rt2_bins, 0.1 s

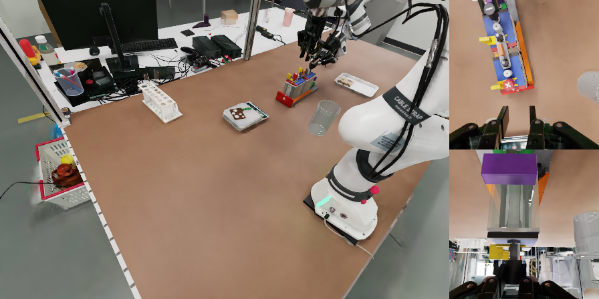R 501 5 171, -7 90 -43, -100 -8 -1, 21. L 466 195 272, 0 -11 -99, -99 14 -2, 30. Camera 4 1103 672, 47 -47 -75, -64 -76 8

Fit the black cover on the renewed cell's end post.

0 128 128 126 128 128 128 255 128 128 128 128 128 128 170
